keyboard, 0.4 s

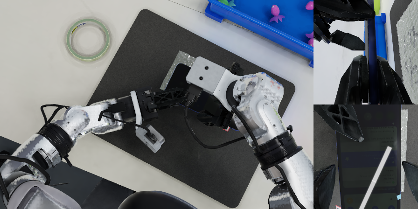R 100 897 182, -37 92 16, 44 2 90, 83. L 57 905 187, 97 1 24, 0 100 -1, 9. Camera 990, 0 98 18, 100 0 0

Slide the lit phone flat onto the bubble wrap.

R> r1 x40 L> x9
